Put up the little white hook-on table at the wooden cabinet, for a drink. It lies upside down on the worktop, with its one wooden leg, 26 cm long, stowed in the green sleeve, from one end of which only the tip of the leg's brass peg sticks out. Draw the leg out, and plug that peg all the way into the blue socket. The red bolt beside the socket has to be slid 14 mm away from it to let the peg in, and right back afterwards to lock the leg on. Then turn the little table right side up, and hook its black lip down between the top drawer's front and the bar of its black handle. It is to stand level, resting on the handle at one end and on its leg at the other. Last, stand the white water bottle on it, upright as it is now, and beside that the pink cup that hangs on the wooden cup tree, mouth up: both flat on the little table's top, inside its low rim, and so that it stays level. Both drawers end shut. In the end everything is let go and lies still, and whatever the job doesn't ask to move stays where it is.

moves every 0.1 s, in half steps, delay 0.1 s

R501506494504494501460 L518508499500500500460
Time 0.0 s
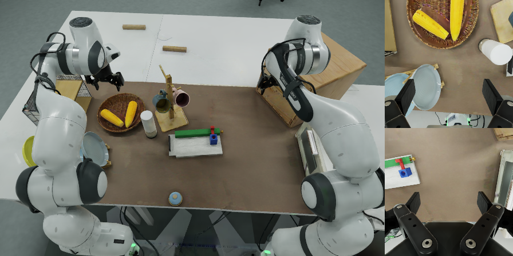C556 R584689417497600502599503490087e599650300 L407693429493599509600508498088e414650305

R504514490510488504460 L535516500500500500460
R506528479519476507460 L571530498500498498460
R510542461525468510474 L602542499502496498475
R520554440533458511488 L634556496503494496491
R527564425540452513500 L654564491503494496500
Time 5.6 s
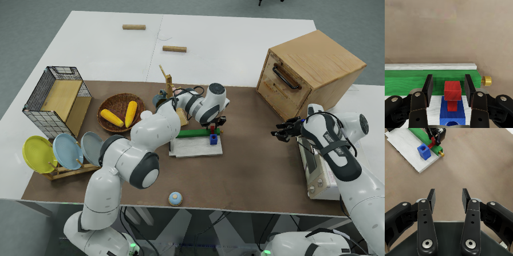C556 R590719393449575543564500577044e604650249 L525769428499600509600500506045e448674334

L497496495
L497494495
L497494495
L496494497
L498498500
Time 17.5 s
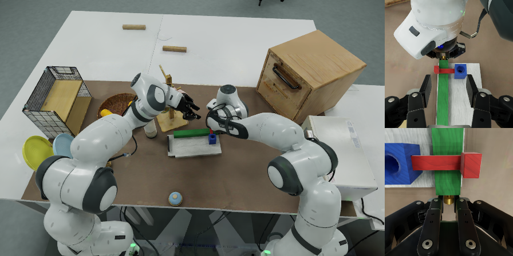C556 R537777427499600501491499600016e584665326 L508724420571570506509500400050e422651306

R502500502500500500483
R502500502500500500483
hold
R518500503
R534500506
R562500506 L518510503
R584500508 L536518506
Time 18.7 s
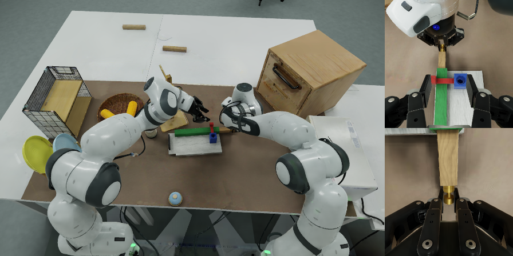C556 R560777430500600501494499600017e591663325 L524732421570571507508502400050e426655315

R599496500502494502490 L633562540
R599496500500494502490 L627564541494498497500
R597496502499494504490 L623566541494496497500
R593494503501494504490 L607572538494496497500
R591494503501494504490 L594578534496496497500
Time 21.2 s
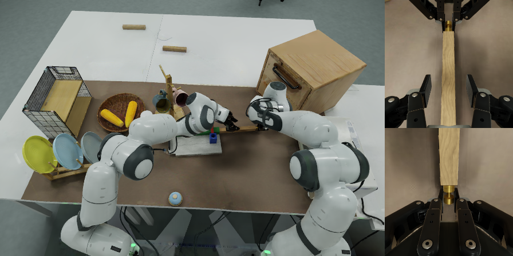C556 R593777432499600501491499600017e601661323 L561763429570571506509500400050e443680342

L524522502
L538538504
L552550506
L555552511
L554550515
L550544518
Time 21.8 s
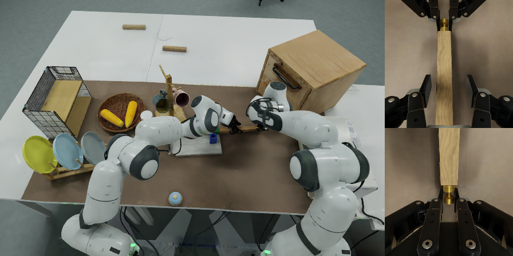C556 R593777432499600501491499600017e601661323 L568772428570572504507499400050e448687344

L545538520
L533522520503496496500
L521510518503496496500
L512500516503496496500
L506496515
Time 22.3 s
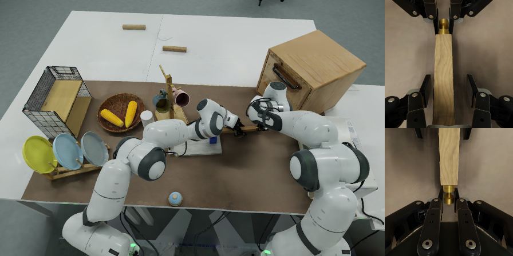C556 R593777432499600501491499600017e601661323 L573776429570571504507498400050e452692346

L502496511
L503498509
L503500507
L501500504
hold
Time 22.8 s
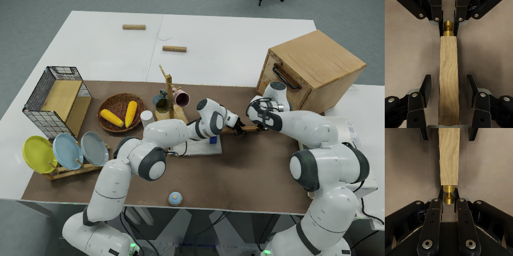C556 R593777432499600501491499600017e601661323 L573776430570571505508499400050e452693346

hold
hold
L502500498500500500460
L502500498500500500460
L500500498500500500460
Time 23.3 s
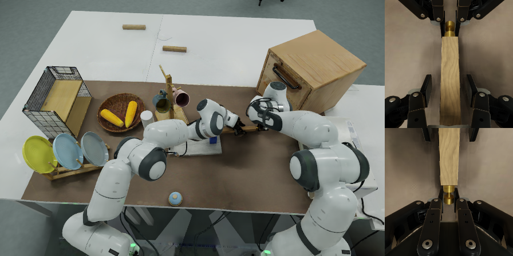C556 R593777432499600501491499600017e601661323 L573776430570571506509500400028e452693346

L500500500500500500468
L500500500500500500477
L500500500500500500477
L500500500500500500477
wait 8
R500500502500500500523
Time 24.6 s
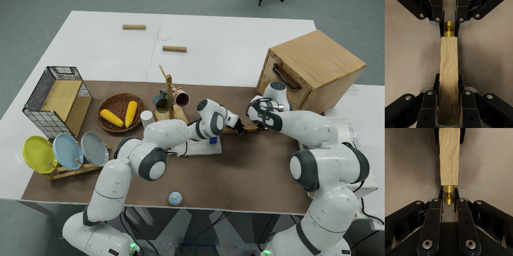C556 R593777432499600501491499600017e601661323 L573776430570571506509500400023e452693346

R500500502500500500523
R504480503500500500523
R506464501500500500515
R511430496500502502500
R516402488501502504500 L500496502
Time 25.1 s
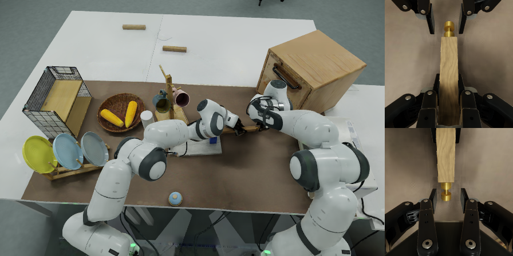C556 R593771433499600501491499600040e601659320 L573777430570571506509500400023e453694346

R516382464504514515500 L516496503
R510374439508524526500 L534496504
R501378407512538540500 L554498503
R497388380514548549500 L570502503
R497398360516552553500 L568488505496496501490
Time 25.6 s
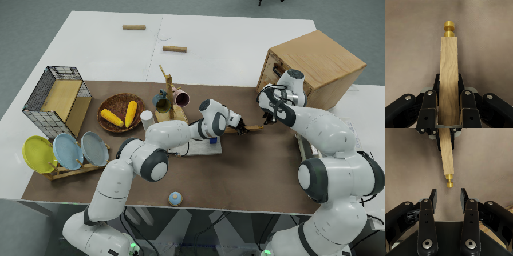C556 R595750428484598507509494599040e602653306 L579775430571570507509500400023e455696346

R496402351517556556500 L564472506490492500490
R498404350519556556500 L543436509480482499490
R500404350521558554500 L525408508472474499490
R501412358520556550500 L493398503458462497490
R499420368518554548500 L468400495450454498490
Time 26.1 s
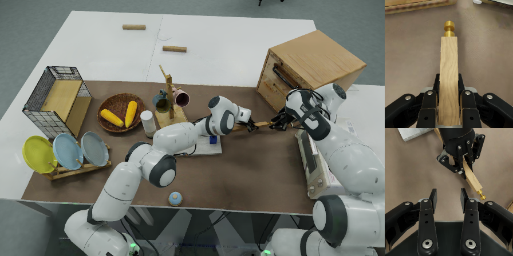C556 R595727404455584529547496588040e600647273 L588763432572569508526484405023e460697343

R498440390514546539500 L436414481438444498490
R497456410511538530500 L414430470429438498490
R498480441507526519500 L393444458425434500490
R500496464504516513500 L382450452423432499490
R503506482503512509500 L375452449421430499490
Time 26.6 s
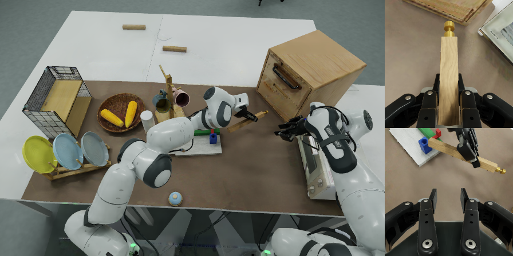C556 R594719392449576540561499579040e596649252 L578750431572569508558447438023e455685338

R505510493503510507500 L371452444421430499490
R505510497501508504500 L372452442421428497490
R506508499504508503500 L372452442421428497490
R507504497504506503500 L378456443419428497490
R505502497 L382460444419430497490
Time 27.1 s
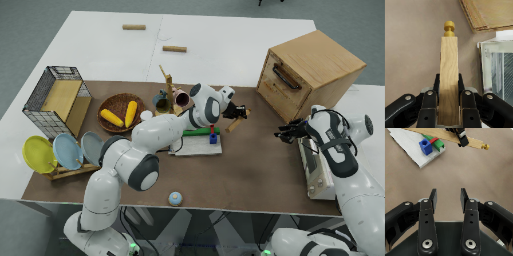C556 R594720391448575542563500577040e596650250 L562742427571570508571429494023e447671331

R503500496 L389468445422430495490
L397474447422428495490
L407484448422428495490
L413488447422430495490
L417492450422430493490
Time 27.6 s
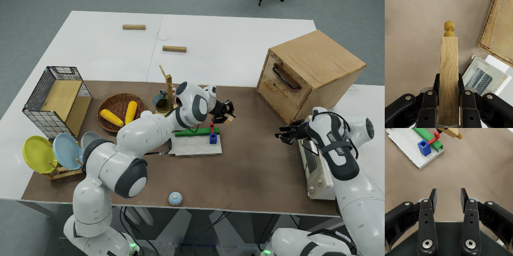C556 R594720390449574543564500576040e596651249 L548738422569572506556441558023e440662322

L421492452422430493490
L423492453424430494490
L424490455424432494490
L430488456432438493490
L436488459439444492490
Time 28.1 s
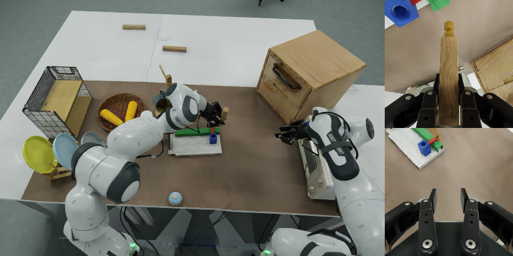C556 R594720390449574543564500577040e596651249 L537739418569572504519477596023e436658317

L447488463452458494490
L455488466463468494490
L466488470477480494490
L476488476487490496490
L480488476493496495490
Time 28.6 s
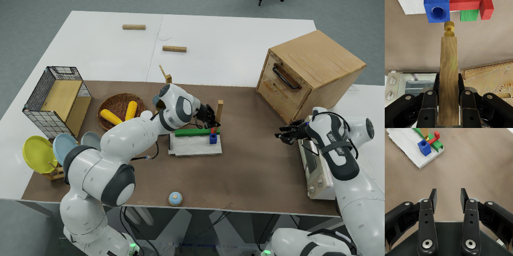C556 R594720390449574543564500577040e596651249 L532739416569572503498498600023e433656314

L483488481495498495490
L483488481
L483488481
L485488483
R500496502 L488490488
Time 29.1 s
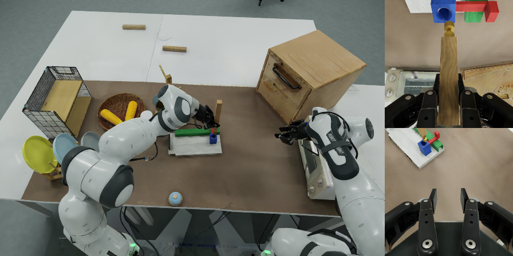C556 R594720391448574543564500577040e596650249 L530738414570571502496501600023e432655313

R500496502 L493494493
hold
hold
L501504504
L503504505
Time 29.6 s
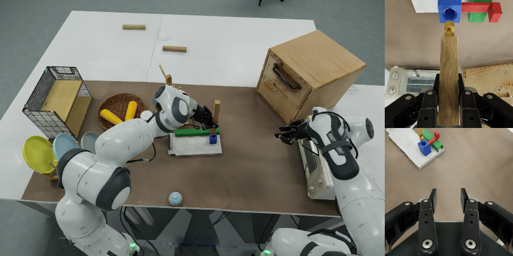C556 R594720391448574543564500577040e596650249 L529737413571571502497501600023e431654311

L503502505
L503502505
L503502505
L503502505
L503502505
L503502505
L503510505
L505518505
L503522505
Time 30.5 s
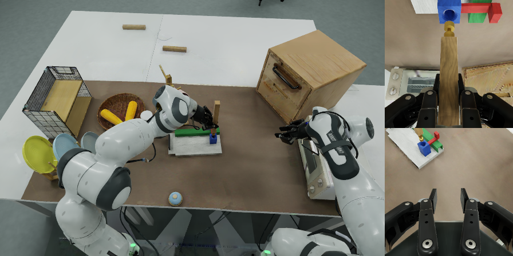C556 R594720391448574543564500577040e596650249 L530738413571571501497501600023e432654312

L503526505
L503518505
L503510507
L501504506
L501500506
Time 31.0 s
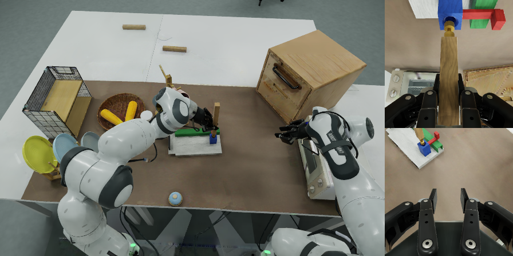C556 R594720391448574543564500577040e596650249 L530741413571571500498502600023e432655313

L501500506
L501500506
L501500504
hold
hold
hold
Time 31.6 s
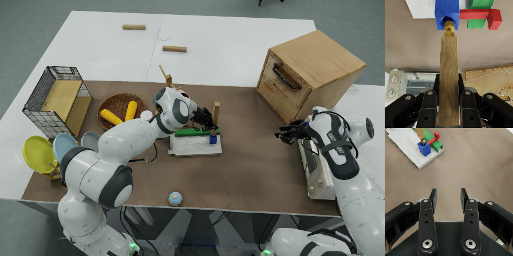C556 R594720391448574543564500577040e596650249 L530741413571571502497500600023e432655313

hold
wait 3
L500504500
L500508498
L498514498
L498520498
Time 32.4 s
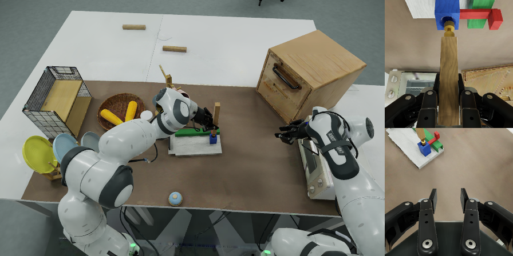C556 R594720391448574543564500577040e596650249 L530742413571571502497501600023e433655313

L498526498
L498530498
L496538497
L496548497
L494556497
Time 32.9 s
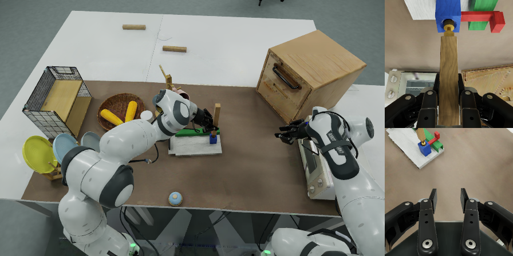C556 R594720391448574543564500577040e596650249 L530745413572570502497500600023e433655314

L496552499
L498530500
L498512500
L498512500
L498512500
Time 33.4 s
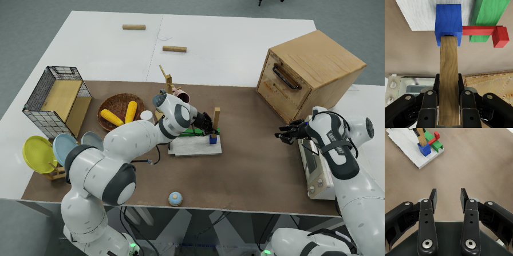C556 R594720391448574543564500577040e596650249 L530750413571570502497500600023e434656315

L498512500
L496512499
L496512499
L498512500
L498512500
L498512500
L498512500
L498512500
L498512500
R486508512498496498460 L498512500
R472516522498490498460 L498512500
R446530546499482496461 L496512499
R424544567499474496476 L496512499
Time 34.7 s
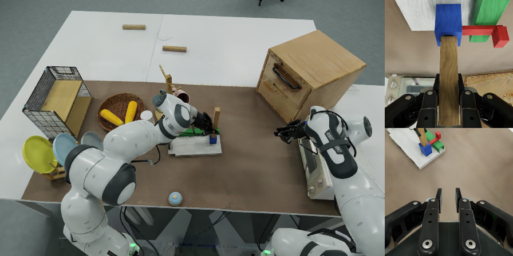C556 R591721392448575540561500579008e596649254 L530750413571570502497500600023e434656315

R409556586499466494491 L496512499
R400564603501462494500 L496512499
R396568613503460494500 L498512500
R395568619503460494500 L496512499
R395568619503460494500 L496512499
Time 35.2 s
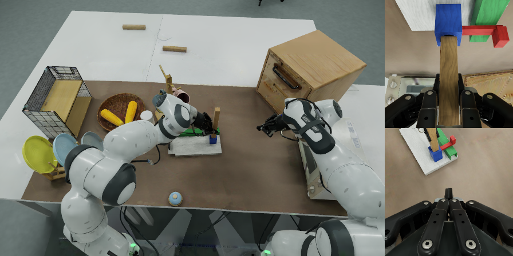C556 R571731405443578525542501591000e599647274 L530750413571570502497500600023e434656315

R395566619505460495500 L496512499
R395568619505460493500 L496512499
R398568617505460493500 L496512499
R398570617504458490500 L496512499
R398570615504458490500 L496512499
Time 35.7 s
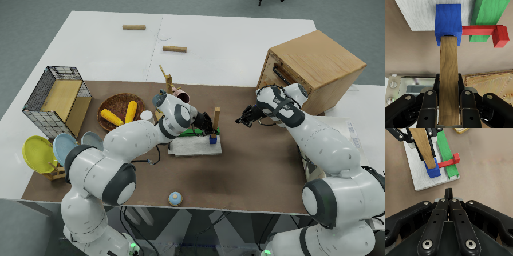C556 R550742422441580511520501598000e598651302 L530750413571570502497500600023e434656315

R399570609501458492500 L496512499
R400572605501458494500 L496512499
R411576585501466496500 L496512499
R420580566503474496500 L496512499
R434582542502484498500 L496512499
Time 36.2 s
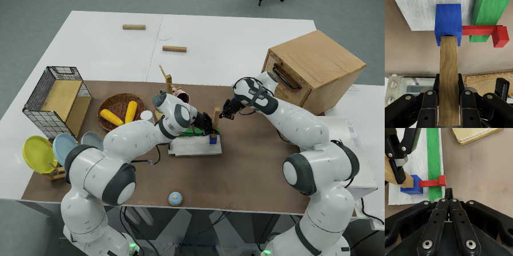C556 R532754437443582498500502600000e594663324 L530750413571570502497500600023e434656315

R443578523504490499500 L496512499
R463560506506494499500 L496512499
R477544492507494497500 L496512499
R491524480507496497500 L496512499
R501514472509496497500 L496512499
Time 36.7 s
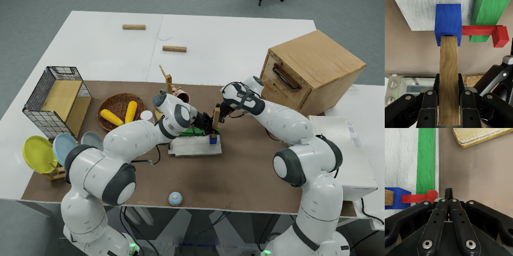C556 R523765437443582495496504600000e591669332 L530750413571570502497500600023e434656315

R508510465509496497500 L496512499
R511506457509498497500 L496512499
R512502463509498497500 L496512499
R511500469506498499500 L496512499
R510500475506498499500 L496512499
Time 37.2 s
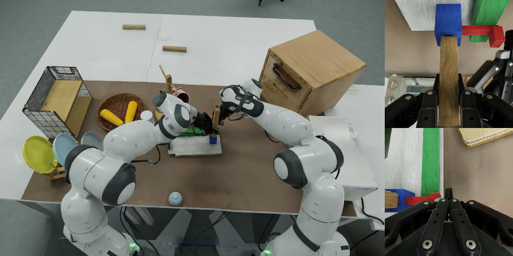C556 R523765434444583495496503600000e591668330 L530750413571570502497500600023e434656315

R509502479506498501500 L496512499
R509502481506498501500 L496512499
R509502483506498501500 L496512499
R509502483 L496512499
R507502485 L496512499
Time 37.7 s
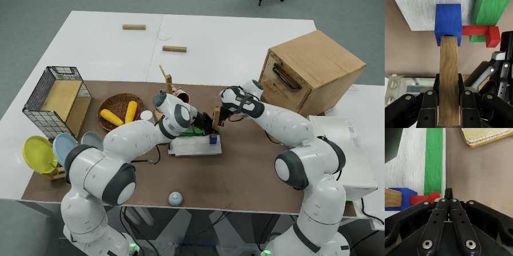C556 R523765433444583497495501600000e591667329 L530750413571570502497500600023e434656315

R506504489 L496512499
R503504492 L496512499
R501504492 L496512499
R499504492 L496512501
R499504492 L496512501
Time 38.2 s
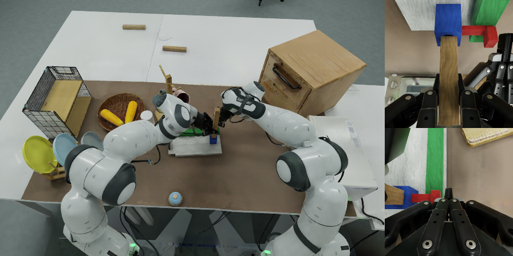C556 R524765432443582498495499600000e592665327 L530750412571570502497500600023e434656315

R499504492 L496512501
R499504492 L496512501
R499504492 L496512501
R499504492 L496512501
R499504494 L496512501
R499504494 L496512501
R510490500 L496512501
R519474505 L496512501
R543450511496506501500 L496512501
R562426518493514503500 L493512503
R587410512484534510500 L491512505
R606402509477554515500 L491512505
R617404503473568518500 L491512505
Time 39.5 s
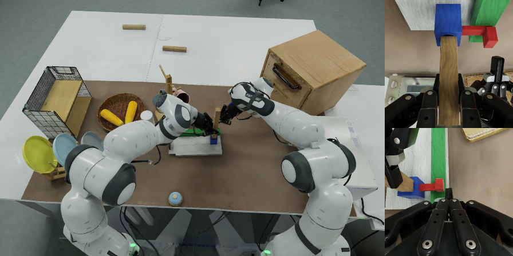C556 R535756431440580497505508600000e596661322 L531750412572570502497500600023e434656315

R622406496470574519500 L491512505
R619406489468578521500 L486496498501500496490
R616406487466580521500 L479482492502500490490
R600406472466580521500 L470460483501500480490
R584408459466580521500 L464438474502500474490
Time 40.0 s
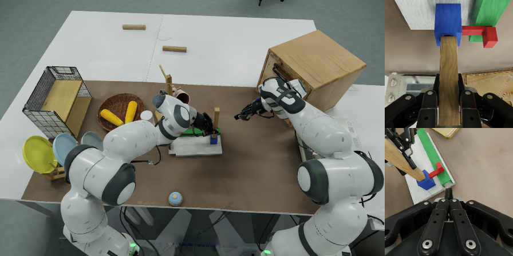C556 R560740426430571511548535580000e601652305 L529749412575566503496500600023e432655314

R555410436468578521500 L459414465501502468490
R534412418468576519500 L462390457502504462490
R515416407471574517500 L477372458501506458490
R506418402473574516500 L489362458502508454490
R502420399473574514500 L509356467502510450490
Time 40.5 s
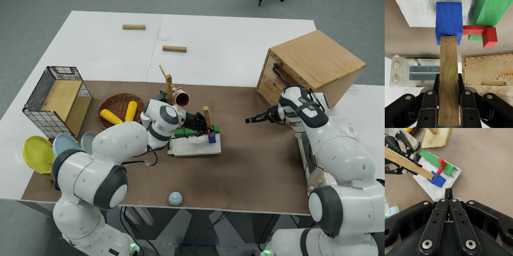C556 R564729408429566525569557544000e599648279 L524738409588548503497501600023e428653310

R499418398475574514500 L524354478503510448490
R496418402477572515500 L536352488503512446490
R498418404479570515500 L545352495503512446490
R500424425484558514500 L548350502503514446490
R503430444488550510500 L553350509503514444490
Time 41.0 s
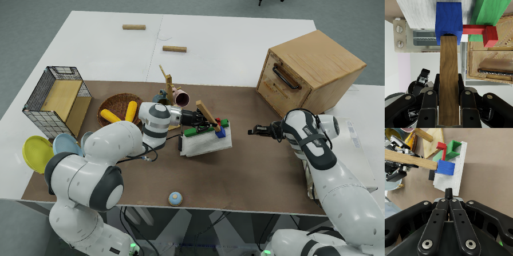C556 R562721387435566538573568506000e593651250 L530720408598520499501501600023e426653310

R506442477495536507500 L546366514502514450490
R506452501499524504500 L540380515503512456490
R507458519504516503500 L526404512503510470490
R505460531504512503500 L517420507504508478490
R504460535504510503500 L510430502505508485490
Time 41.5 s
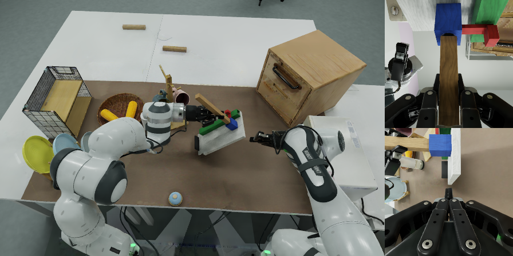C556 R563719381438566542572569497000e590656237 L535712410600504496504501600023e427654314

R502458537504510503500 L508432499504508487490
R499458532504506501500 L507434497504506488490
R496466526 L507434497504506488490
R495482519 L505444497502506490490
R498496512 L501462496501504494490
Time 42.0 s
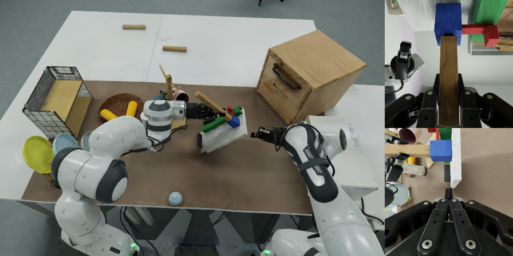C556 R563713385439565546572570496000e590656238 L536705410600499493507498600023e427654314

R501504506 L499480496
R502506502 L496494497
R502504498 L496500497
R503502496 L496500497
R503500496 L499500496
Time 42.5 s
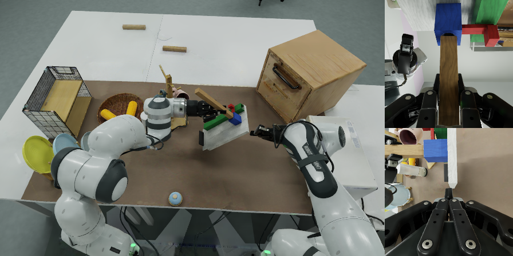C556 R562714386439565545571570496000e590655239 L536703410600498493507498600023e427654314

R503500496 L499500496
R503500496 L499502496
R503500496 L499502496
R503500496 L499504496
R503500496 L499504496
R501500496 L499504496
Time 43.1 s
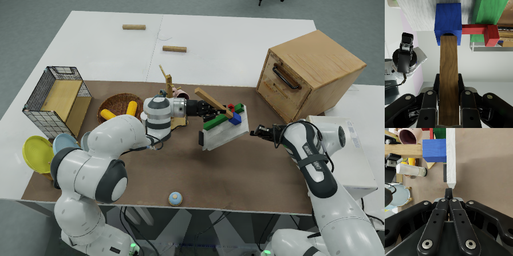C556 R563714386439565545572569496000e590655239 L536703410600498493507499600023e427654314

R501500496 L501504496
hold
R501502496
R501502496
R501504496
R501504496
R501504496
R500504498
hold
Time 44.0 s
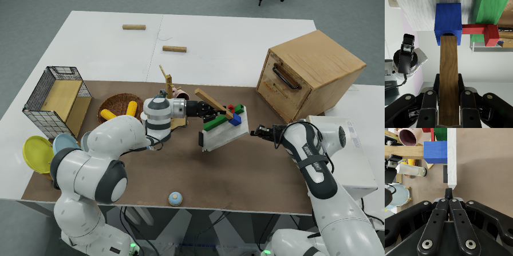C556 R563714386439566545572569496000e590655239 L536703409600498493507499600023e427654314

hold
hold
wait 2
R500500500502500502540
R498500500500500502540
R498500502500500502540
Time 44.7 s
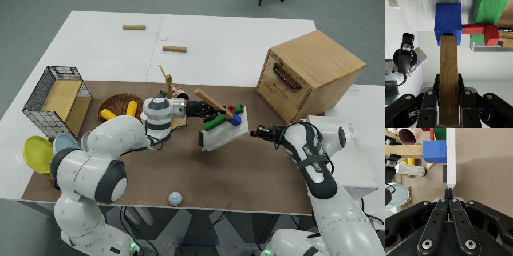C556 R563714385440566545572569496019e590655239 L536704409600498493507499600023e427654314

R498498502500500502540
R492508509500500500530
R486518514500498498518
R476530524498498498506
R468542533498496498500
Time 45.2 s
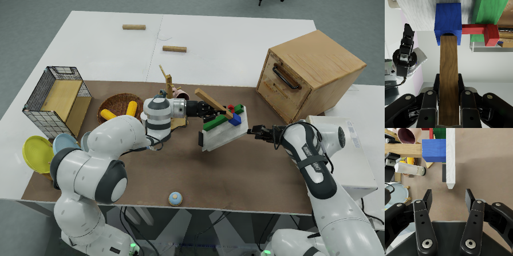C556 R562716386440566545573568497054e590655240 L536704409600498493507498600023e427654314

R461546538
R456546543
R452542545
R450538544
R450532544
